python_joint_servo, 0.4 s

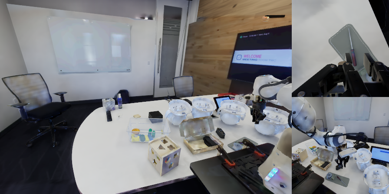R joints -112 47 63 -128 -72 128 -60, 335 -395 199, -9 -12 -99, -87 50 2, 27. Camera -150 634 655, 89 -29 -35, -29 -96 3
arm.servo_j([-1.947, 0.815, 1.100, -2.238, -1.262, 2.242, -1.047])
arm.gripper.move(0.027)

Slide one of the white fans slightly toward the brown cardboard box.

arm.servo_j([-1.953, 0.825, 1.112, -2.213, -1.210, 2.222, -1.090])
arm.gripper.move(0.026)
